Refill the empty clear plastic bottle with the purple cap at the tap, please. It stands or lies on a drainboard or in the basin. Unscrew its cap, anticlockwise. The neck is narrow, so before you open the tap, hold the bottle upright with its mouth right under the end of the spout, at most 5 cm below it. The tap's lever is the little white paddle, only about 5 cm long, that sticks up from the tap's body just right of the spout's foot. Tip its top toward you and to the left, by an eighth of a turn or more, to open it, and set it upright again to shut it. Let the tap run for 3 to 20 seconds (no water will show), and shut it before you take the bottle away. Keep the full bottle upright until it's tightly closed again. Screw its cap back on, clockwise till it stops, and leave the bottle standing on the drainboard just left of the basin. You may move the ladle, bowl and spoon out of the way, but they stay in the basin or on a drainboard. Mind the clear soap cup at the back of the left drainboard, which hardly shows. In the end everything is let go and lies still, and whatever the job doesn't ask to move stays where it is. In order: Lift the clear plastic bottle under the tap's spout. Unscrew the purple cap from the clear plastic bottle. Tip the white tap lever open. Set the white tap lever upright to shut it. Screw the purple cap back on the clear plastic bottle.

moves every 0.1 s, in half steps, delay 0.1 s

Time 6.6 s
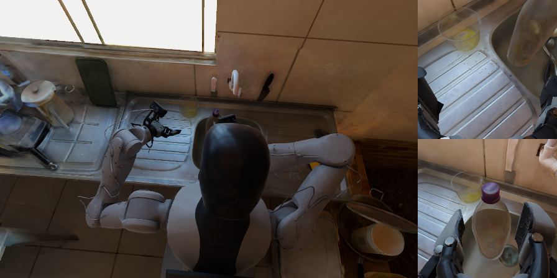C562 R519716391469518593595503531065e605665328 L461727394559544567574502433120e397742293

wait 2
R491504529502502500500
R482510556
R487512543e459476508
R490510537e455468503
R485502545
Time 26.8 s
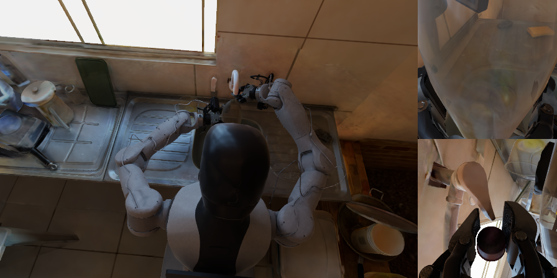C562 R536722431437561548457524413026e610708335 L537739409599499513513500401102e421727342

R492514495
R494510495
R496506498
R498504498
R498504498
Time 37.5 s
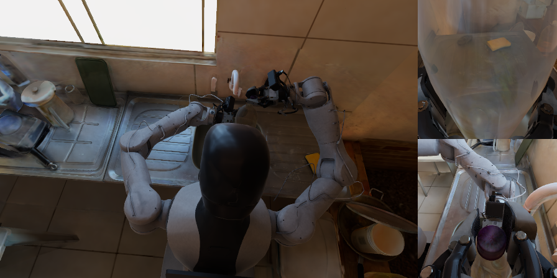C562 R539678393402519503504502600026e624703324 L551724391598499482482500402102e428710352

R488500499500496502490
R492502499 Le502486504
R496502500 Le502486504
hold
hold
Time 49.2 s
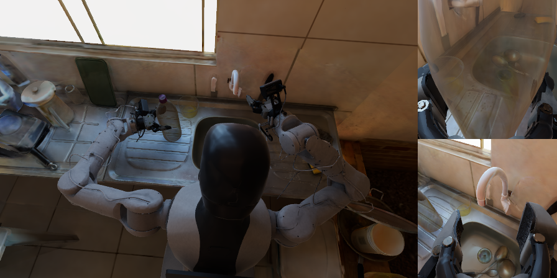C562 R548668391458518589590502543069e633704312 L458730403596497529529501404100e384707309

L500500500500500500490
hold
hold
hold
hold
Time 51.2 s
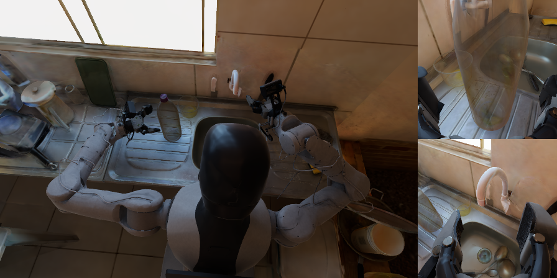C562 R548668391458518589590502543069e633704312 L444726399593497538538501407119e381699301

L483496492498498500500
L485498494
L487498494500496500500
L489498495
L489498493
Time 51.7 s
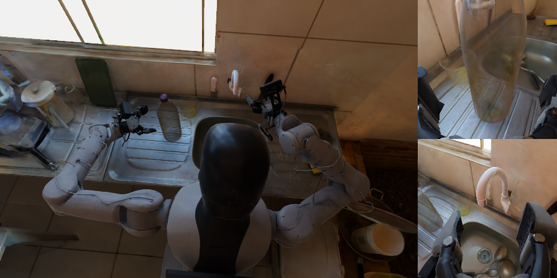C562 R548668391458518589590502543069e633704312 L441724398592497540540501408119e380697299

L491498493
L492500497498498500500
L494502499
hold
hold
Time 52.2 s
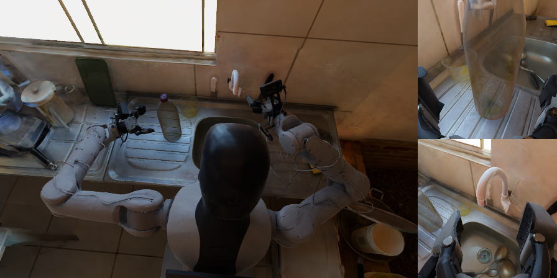C562 R548668391458518589590502543069e633704312 L439724397591497541541501409119e380696298

hold
hold
hold
hold
hold
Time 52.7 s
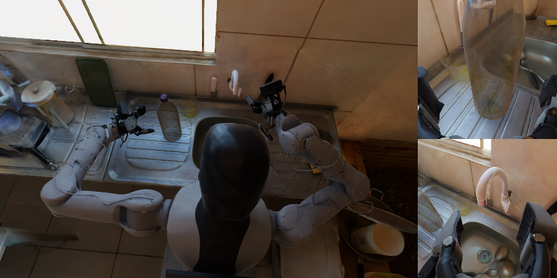C562 R548668391458518589590502543069e633704312 L439724397591497541541501409119e380696298

hold
hold
hold
hold
hold
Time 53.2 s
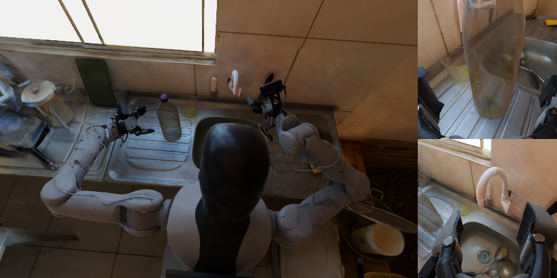C562 R548668391458518589590502543069e633704312 L439724397591497541541501409119e380696298

hold
hold
hold
hold
hold
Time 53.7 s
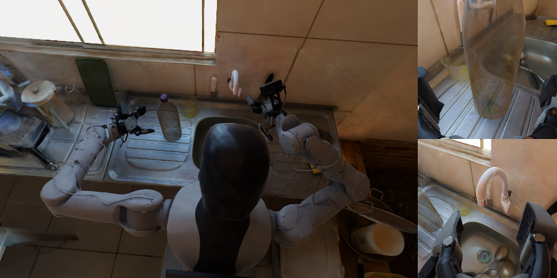C562 R548668391458518589590502543069e633704312 L439724397591497541541501409119e380696298

done
